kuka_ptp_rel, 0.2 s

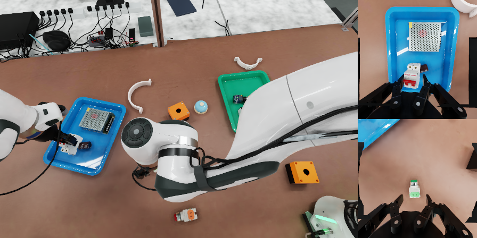R joints 42 43 27 -98 -25 136 45, 267 93 50, 0 0 -100, 58 -81 0, 72. L joints 6 2 -20 -154 4 157 3, 405 428 88, 1 0 -100, -35 -94 -1, 56. Camera 144 10 723, 42 -5 -91, -14 -99 -1

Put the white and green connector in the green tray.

R: PTP_REL {A1 -0.10, A2 0.28, A3 0.05, A4 0.21, A5 -0.07, A6 -0.10, A7 -0.07}
R: GRIP(72.1)
L: GRIP(55.9)
